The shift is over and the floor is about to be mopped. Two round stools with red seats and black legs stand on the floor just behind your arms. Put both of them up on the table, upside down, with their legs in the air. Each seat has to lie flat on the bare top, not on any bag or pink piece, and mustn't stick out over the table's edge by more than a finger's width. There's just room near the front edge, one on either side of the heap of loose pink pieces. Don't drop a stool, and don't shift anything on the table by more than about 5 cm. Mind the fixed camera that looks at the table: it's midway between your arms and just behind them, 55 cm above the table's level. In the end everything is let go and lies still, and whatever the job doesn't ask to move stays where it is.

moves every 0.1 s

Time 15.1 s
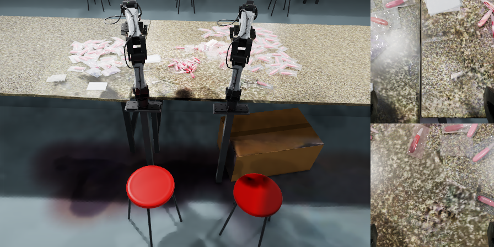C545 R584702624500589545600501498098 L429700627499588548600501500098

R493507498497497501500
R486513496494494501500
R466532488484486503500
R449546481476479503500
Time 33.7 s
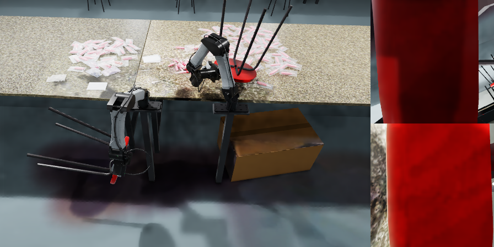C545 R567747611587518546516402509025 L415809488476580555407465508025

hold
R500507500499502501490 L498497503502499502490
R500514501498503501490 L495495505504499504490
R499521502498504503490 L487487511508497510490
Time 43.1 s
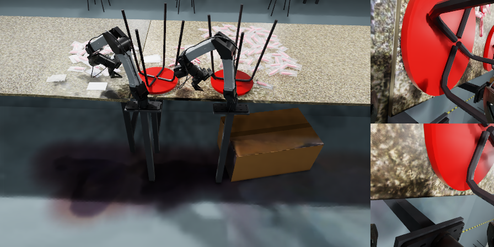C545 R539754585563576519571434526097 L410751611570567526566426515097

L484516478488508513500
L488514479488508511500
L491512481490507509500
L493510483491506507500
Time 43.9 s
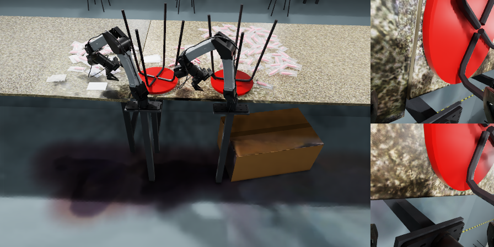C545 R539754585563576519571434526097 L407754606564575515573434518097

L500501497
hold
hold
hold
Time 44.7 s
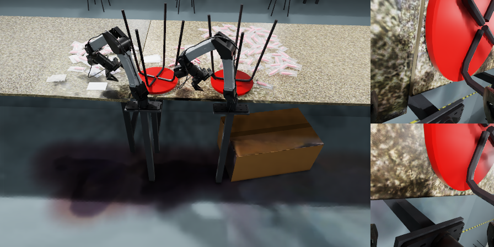C545 R539754585563576519571434526098 L406755606563576513574435518097

hold
hold
hold
hold
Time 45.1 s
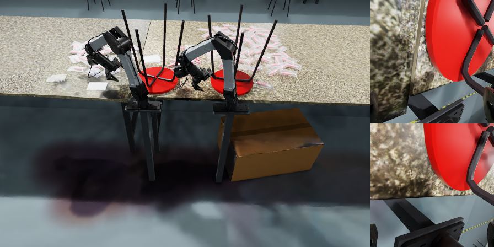C545 R539754585563576519571434526098 L406755606563576513574435518097

hold
hold
hold
hold
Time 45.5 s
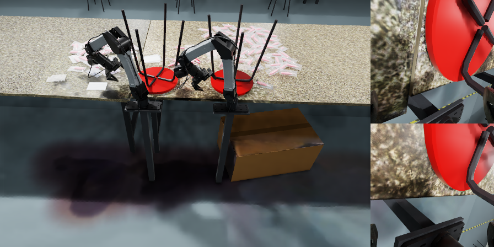C545 R539754585563576519571434526098 L406755606563576513574435518097

done
